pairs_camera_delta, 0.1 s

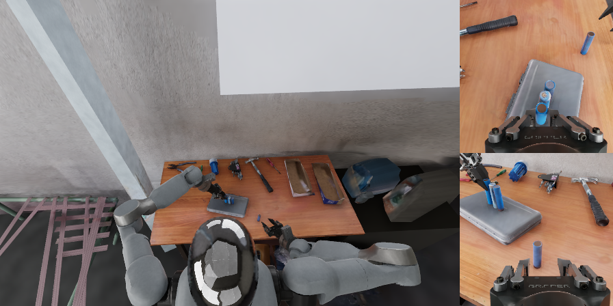R 202 386 1222, -36 -17 92, 89 -35 28, 42. L -24 270 1305, 58 50 64, 8 75 -66, 17. Camera 1256, -1 -66 -75

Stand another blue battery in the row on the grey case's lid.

R: position x=+0 y=+0 z=+0 grip=+2 | L: position x=+1 y=+2 z=+1 rotation rx=-0.2 ry=+0.0 rz=+0.0 grip=-17
